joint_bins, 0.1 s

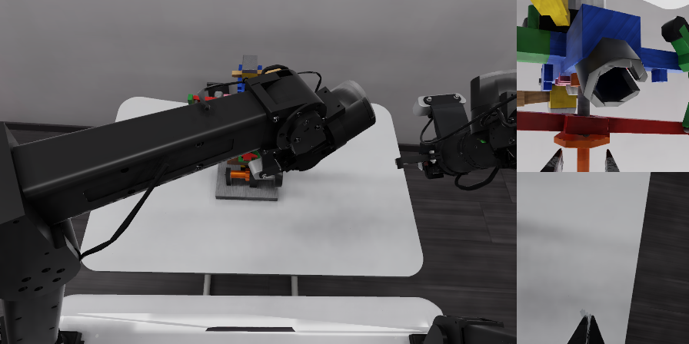R joints -2 76 56 -47 -3 -10, 305 -308 190, 38 5 -92, 14 -99 0, 0. L joints -59 118 110 -66 -61 108, 360 3 290, 80 32 -50, -37 93 1, 28. Camera 0 -1 700, 48 -2 -88, 1 -100 3

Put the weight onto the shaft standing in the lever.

128 128 128 128 128 128 0 123 131 139 112 128 117 84
